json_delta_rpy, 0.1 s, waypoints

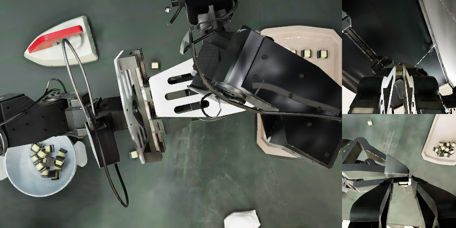R 206 -52 270, 0 0 -100, 20 -98 0, 29. L 209 -47 253, 4 -96 28, 87 17 46, 17. Camera 145 7 861, 7 0 -100, -1 -100 0

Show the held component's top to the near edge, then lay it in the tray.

{"right": {"position": {"x": 0.3, "y": 0.0, "z": 0.3}, "rotation": {"roll": 0.1, "pitch": -0.7, "yaw": -0.5}, "grip": 0.00}, "left": {"position": {"x": 0.2, "y": -0.1, "z": 0.0}, "rotation": {"roll": 0.0, "pitch": 0.1, "yaw": -0.1}, "grip": 0.03}}
